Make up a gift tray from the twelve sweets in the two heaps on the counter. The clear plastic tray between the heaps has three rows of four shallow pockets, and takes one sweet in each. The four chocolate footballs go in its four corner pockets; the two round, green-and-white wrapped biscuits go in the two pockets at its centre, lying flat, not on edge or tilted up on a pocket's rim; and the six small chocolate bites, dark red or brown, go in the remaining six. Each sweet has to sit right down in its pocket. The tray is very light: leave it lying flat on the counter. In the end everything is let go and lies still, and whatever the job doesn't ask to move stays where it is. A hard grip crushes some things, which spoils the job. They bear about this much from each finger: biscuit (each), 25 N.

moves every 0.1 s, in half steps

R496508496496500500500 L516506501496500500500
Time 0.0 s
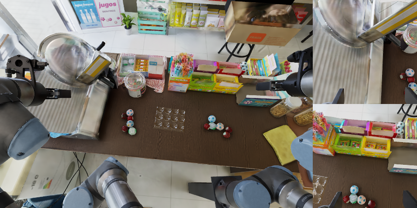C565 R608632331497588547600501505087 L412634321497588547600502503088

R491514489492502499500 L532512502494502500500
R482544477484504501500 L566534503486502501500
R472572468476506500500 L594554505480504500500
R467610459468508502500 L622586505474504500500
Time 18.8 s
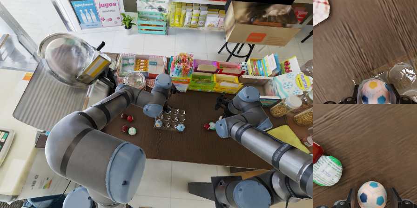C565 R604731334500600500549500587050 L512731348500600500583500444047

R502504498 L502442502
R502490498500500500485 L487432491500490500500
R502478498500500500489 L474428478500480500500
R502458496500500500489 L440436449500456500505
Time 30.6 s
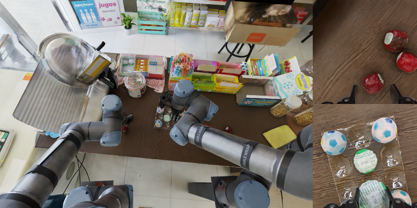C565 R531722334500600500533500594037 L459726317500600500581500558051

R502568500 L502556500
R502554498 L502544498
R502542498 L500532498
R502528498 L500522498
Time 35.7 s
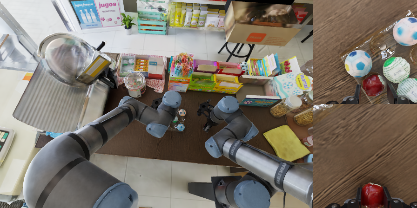C565 R580732323500600500563500577033 L520726324500600500564500577042

R500452500498500500485 L498474500
R500432502500500502485 L500462500
R478422500 L482454505
R456416501 L465452509
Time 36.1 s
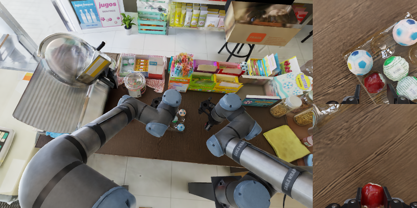C565 R580726323500600500563500577033 L519723324500600499564501577042

R406426499 L423456516502500498510
R362436499 L388462524502500500510
R320456498 L352476527500500500510
R292470498 L327484531500500500510
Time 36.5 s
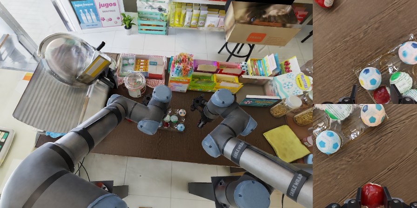C565 R565718323500600500563500577033 L507719326500600500564500577052

R284484497 L313494532
R284492495 L305498533
R318496496 L311506532
R352498497 L317512530
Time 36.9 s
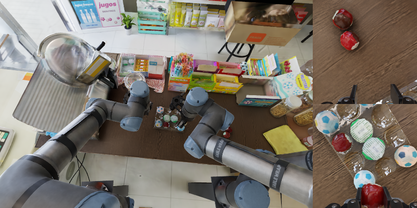C565 R540717323500600500563500577033 L484719330500600500564500577052

R400498496 L348518524
R438498497 L376520521
R466498499 L419516514
R482498501 L451510508
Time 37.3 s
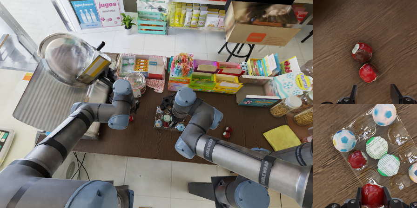C565 R531717322500600500563500577033 L469721333500600500564500577052

R492498501 L474504504
R496498502 L488500503
L494500502
hold
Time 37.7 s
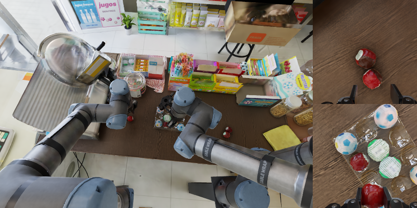C565 R530717323500600500563500577033 L466722333500600500564500577052

hold
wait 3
R502514498 L502514500
R502526498 L502528500
R502540498 L502546500
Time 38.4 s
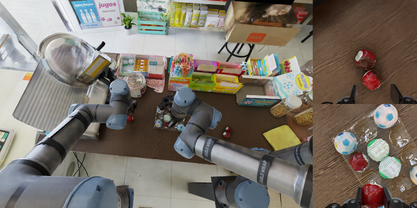C565 R530718323500600500563500577033 L466722334500600500564500577052

R500552498 L500560498
R500550500 L500560498
R500548500 L500558498
R500538500 L500546498
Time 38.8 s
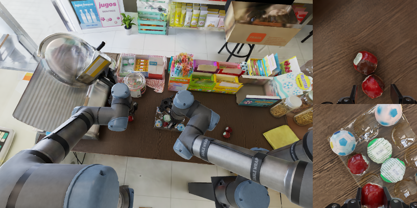C565 R530723323500600500563500577033 L466729334500600500564500577052

R500530500 L500534498
R500520500 L500524498
R500512498 L500516498
R500508498500500498514 L500510500500500500466
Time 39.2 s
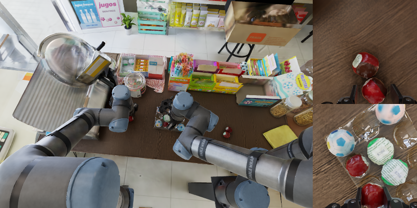C565 R530726323500600500563500577033 L466732334500600500564500577052

R500506498500500498509 L500506500500500500466
R500504500500500498509 L500504500500500500466
R500502500500500500509
R500494500500500500507 L500488498500500500482
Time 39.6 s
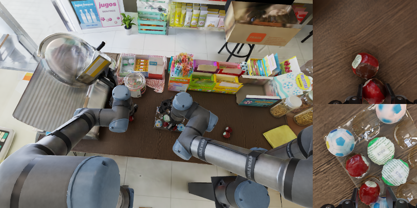C565 R530727322500600500563500577043 L466733334500600500564500577036

R500484500 L500476498498500500482
R500472500 L500454498498500500482
R498460500 L500432500
R520454500500510502500 L519420508500498500490
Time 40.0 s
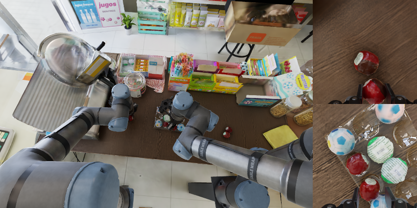C565 R531724322500600500564500577042 L466729333500600499564500577036

R542452499500518500500 L539414511502496500490
R594456497500538500510 L583424522502492500490
R641464495500556500510 L620434531502488500490
R687476492500574500510 L658454538500486500490
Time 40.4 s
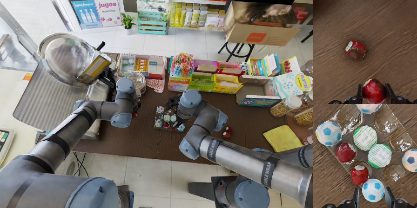C565 R540719322500600500573500568044 L475720336500600500561500579036

R715484490500586500510 L683470544500484500490
R734490488500592502505 L699482547500482500490
R744494487500596502500 L709490548500482500490
R748500485500598502500 L705494546500482500490
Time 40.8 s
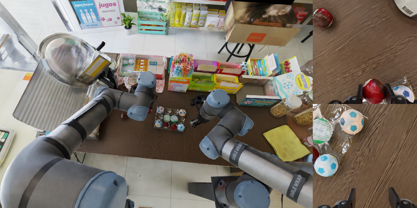C565 R567718321500600500593500536052 L497717341500600500556500583036

R750502483500600500500 L699496543500484500490
R740510484500596500500 L664498537500486500490
R730514484500592500500 L632498528500488500490
R690518486500576500500 L589498519500492500490
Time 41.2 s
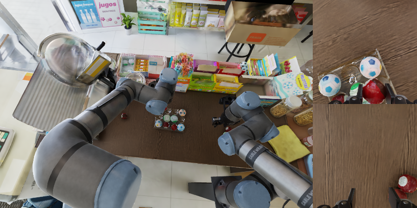C565 R593719320500600500600500501052 L516717345500600500551500586036

R653520488500560500500 L555498512
R601516492500540500500 L530498506
R563510495500524500500 L514498503
R532506496500514500500 L506498502
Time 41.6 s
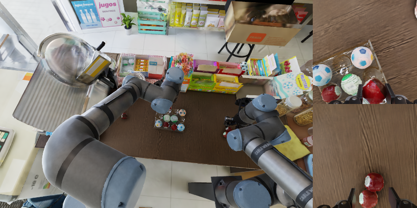C565 R611721319500600499597500477052 L523717347500600500549500587036

R516502499502506500500 L504498502
R508500499
R504500500
hold
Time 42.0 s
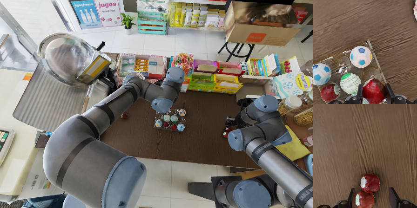C565 R612721319500600500597500475052 L523717347500600500549500587036

hold
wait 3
R498514500 L498512500
R498530500 L498524498
R498546500 L498538498
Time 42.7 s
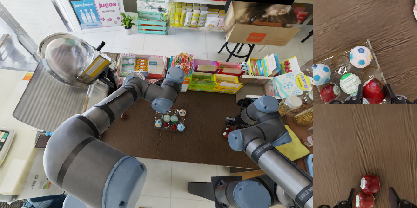C565 R613722319500600501597500475052 L523718347500600500549500587036

R498560498 L498550498
R498560498 L498550498
R498556498 L498548500
R500544498 L500538500
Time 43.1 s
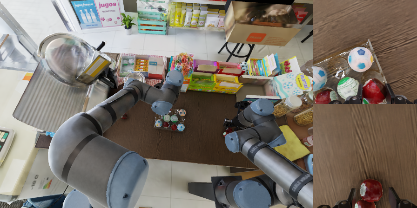C565 R612729319500600501597500476052 L523723347500600500549500587036

R500534500 L500530500
R500522500 L500520500
R500514500 L500514498
R500508500498502500466 L498508498500500500514
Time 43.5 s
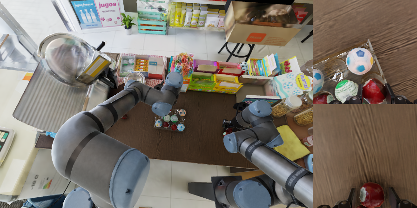C565 R612732319500600501597500476052 L523726347500600500549500587036

R500506498498502500466 L498506498500500500509
R500504498498502500466 L498504498500500500509
R500500500 L500502500500500500509
R500486500500500500476 L500494500
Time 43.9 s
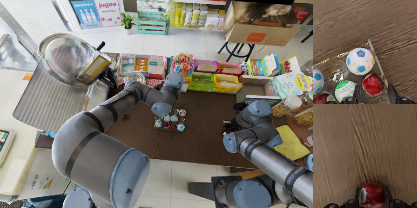C565 R612733319500600500597500475036 L523726347500600500549500587045

R500472500500500500481 L500488500
R500450500500500500481 L500476500
R498430502500500500481 L500462500
R479420506 L478454498500496498500
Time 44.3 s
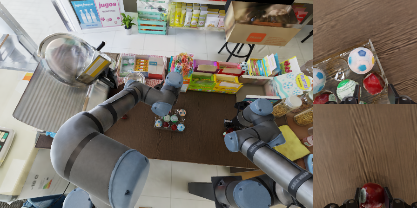C565 R612728319500600499597500475036 L523725347500600500549500587045

R461414509 L456450497500494498500
R416424518 L405456489500486500507
R380434525 L359464479500478500507
R343454532 L315474474500472500507
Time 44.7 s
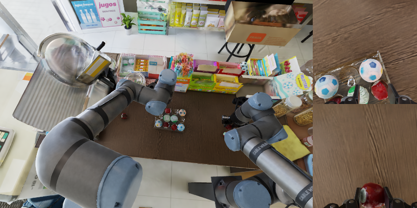C565 R604720321500600499597499475036 L513720346500600500545500590048

R317470536 L286482470500468500507
R301482537 L268492466502466500500
R292490538 L258498465500464500500
R288494538 L266506464500464500500
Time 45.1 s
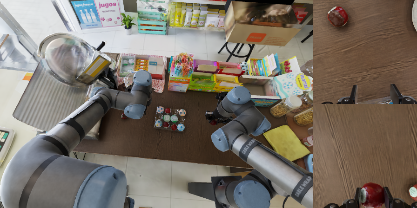C565 R581717325501600499597499475036 L486718342500600500532500595052

R286496540 L274514465500466500500
R294496538 L314518470500472500500
R303498537 L349520476502476500500
R335498530 L401516484502484500500
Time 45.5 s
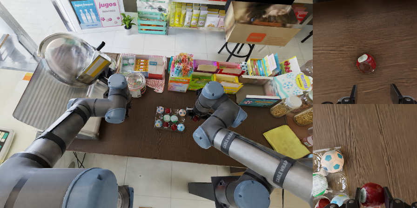C565 R557717330501600499597499475036 L462720339500600500519500598052

R368498524 L439510489502490500500
R411496515 L468504496
R445496510 L484500497
R469496506 L492498499
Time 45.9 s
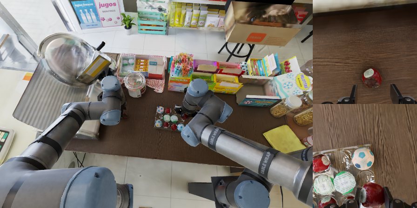C565 R545717332501600499597499475036 L457722338500600500516500599052

R484496503 L496498500
R492496501
R496496500
hold
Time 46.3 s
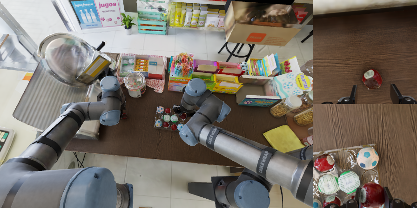C565 R543717333500600500597500475036 L456721338500600500516500599052

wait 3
R502512500 L500514500
R502526500 L500530500
R502540500 L500548500
R502552498 L500562500
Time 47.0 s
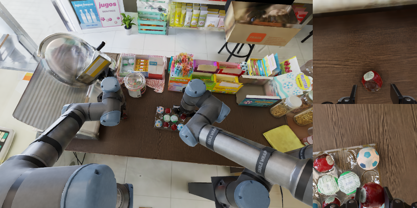C565 R543719333500600500597500475036 L456724338500600501516499599052

R502552498 L500560500
R502550498 L500558500
R502540498 L500544498
R502532500 L500534498
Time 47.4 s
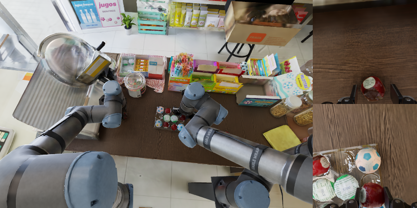C565 R543724333500600500597500475036 L456730338500600501516499599052

R502522500 L500524498
R502514500 L500516498
R502510500500500500514 L500510498498500500466
R502508500500500500509 L500506498498500500466
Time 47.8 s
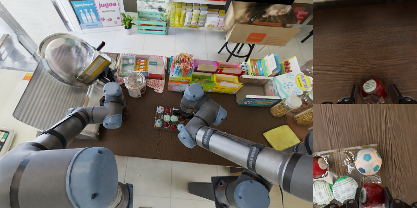C565 R543726333500600500597500475036 L456733338500600500516500599052

R502506500500500500509 L500504498498500500466
R500502500500500500509
R500494500500500500508 L500488500500500500482
R500486500 L500474500500500500485
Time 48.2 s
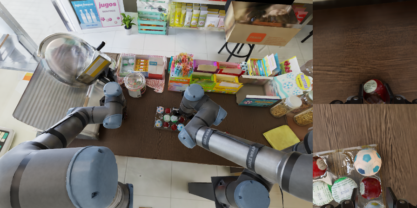C565 R543726333500600500597500475045 L456733337500600500516500599033

R500474500 L500452500500500500485
R500460500 L500432504502500500485
R517454493 L518420503502512500490
R535450487 L536414503502522500490
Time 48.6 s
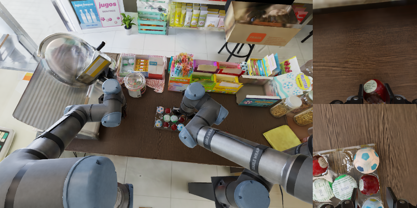C565 R544723332500600500597500475045 L457726337500600500517500598033

R574456472502500500506 L578424500500548500490
R610462456500500500506 L614434501500570500490
R645474443500500500506 L648454499500590500490
R669484435500500500506 L673470499500604500490
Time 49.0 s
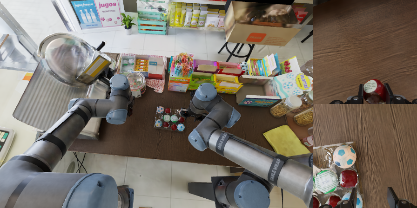C565 R556719328500600500597500475050 L469718338500600500542500591033

R684490428 L689482498500614500490
R692494424 L697490497500618500490
R694500423 L693494497500616500490
R696502423 L685496496500612500490
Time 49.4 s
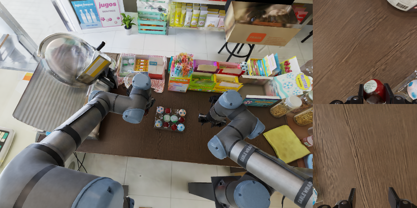C565 R576718320500600500597500475051 L489717337500600499575500566033

R688510424 L655498496500592500490
R680516428 L625498498502574500490
R647520439 L582498498502550500490
R618522451 L550498498500530500490
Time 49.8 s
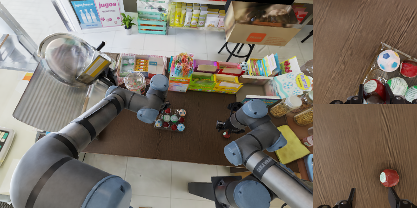C565 R600720311500600500597500475051 L508717337500600500595500532033

R579516466 L528498500500516500490
R548510480 L514498499500508500490
R525504490 L506498500
R512500495 L504498500
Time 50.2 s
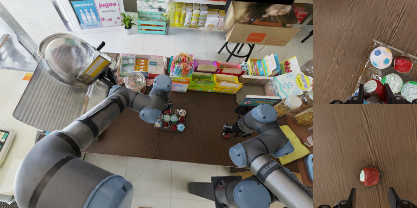C565 R607721308500600500597500475051 L510717337500600500596500527033

R504498498
hold
hold
hold
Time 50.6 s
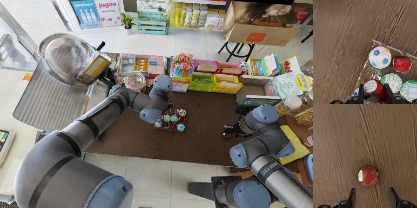C565 R608721308500600500597500475051 L510717337500600500596500526033

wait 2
R497502508 L498512500
R497504516 L498524500
R498506522 L498540500
R498506526 L498552500
R498520520 L498552500
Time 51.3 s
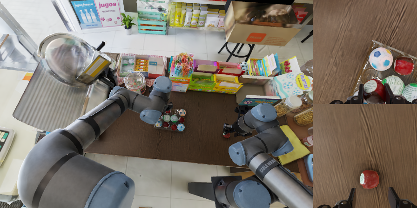C565 R608722309500600500597500475051 L510720337500600500596500527033

R499530516 L498548500
R499544510 L498538498
R502556504 L498530498
R502556500 L498520498
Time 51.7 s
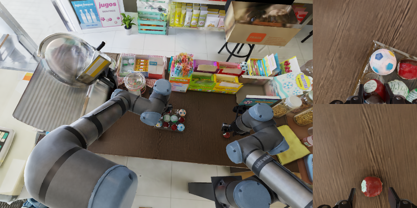C565 R607725311500600500597500475051 L510725337500600500596500527033

R502552500 L500514498
R502542498 L500508500500500500514
R502532498 L500506500500500500509
R502520498 L500504498500500500509
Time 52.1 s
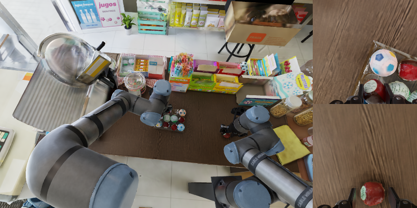C565 R607731311500600500597500475051 L510726337500600500596500527037

R502514500 L498504498500500500509
R502508500500500500467 L498486498
R500506500500500500467 L498470498
R500504500500500500467 L500442500
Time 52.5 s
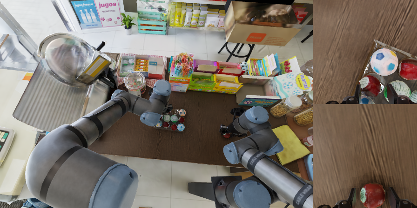C565 R607733311500600500597500475046 L510725337500600500596500527042

R500502498 L500416502
R500488498500500500477 L478400498
R500474498500500500483 L454394492
R502452498500500500483 L399406480500500498540
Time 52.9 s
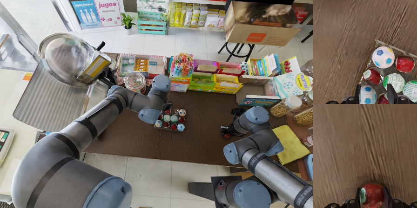C565 R608732311500600500597500475034 L508715336500600500596500527042

R500432502500500500483 L354420469500500498540
R479422512500490500490 L321446458500500500540
R458416521500482500490 L301466453500500500540
R413426541500460500490 L325482458500500500529
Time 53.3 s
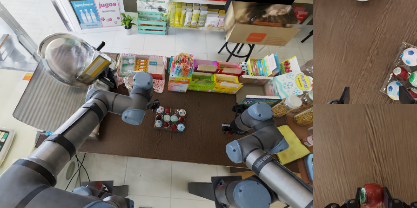C565 R605723312500600500598500478034 L488707332500600500596500527078

R371436560500444500490 L352490465500500500514
R334456578500426500490 L400496474500500500505
R304472591500414500490 L439498483500500500505
R288484598500406500490 L467498489
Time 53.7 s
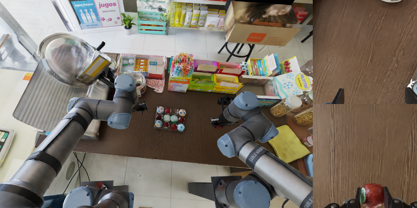C565 R588717321500600499600500506034 L474707329500600500596500527088

R277492603500404502490 L484498495
R271496605500402502490 L492498497
R269498605500400502490
R278500599500404500490
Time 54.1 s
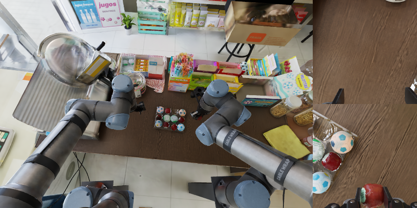C565 R561717333500600499589500545034 L472707329500600500596500527088

R288500596502408500490
R323500579502424500490
R359500563500440500490
R407500541500460500490
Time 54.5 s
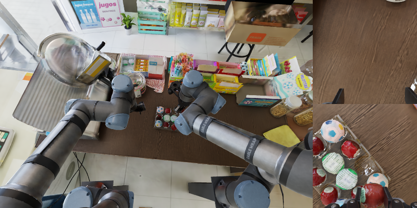C565 R539717343500600500570500572034 L472707328500600500596500527088

R442500526500476500490
R469500514500486500490
R485500507500494500490
R494500504
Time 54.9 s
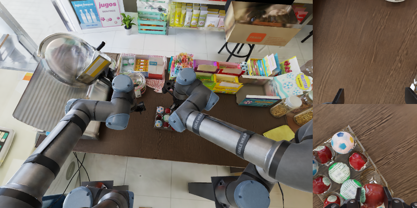C565 R534717346500600500564500577034 L473707329500600500596500527088

hold
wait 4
R500512498
R500524498
R500538498
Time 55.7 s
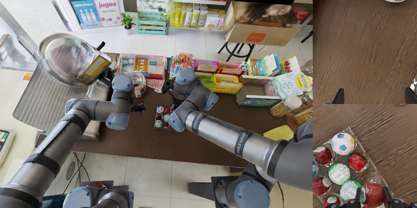C565 R533718346500600500564500577034 L473707329500600500596500527088

R502550498
R502550498
R502548498
R502538498
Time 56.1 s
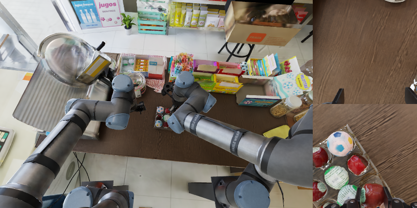C565 R533723346500600500564500577034 L473707329500600500596500527088

R500528498
R500520498
R500512500
R500508500500500500514
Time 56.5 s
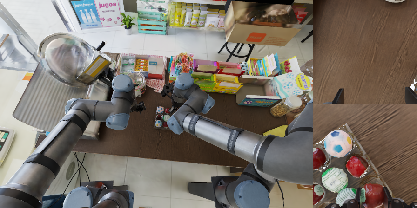C565 R533726346500600500564500577034 L472707329500600500596500527088

R502506500500500500508
R502504498500500500508
R502502498500500500508
R502486498500500500507
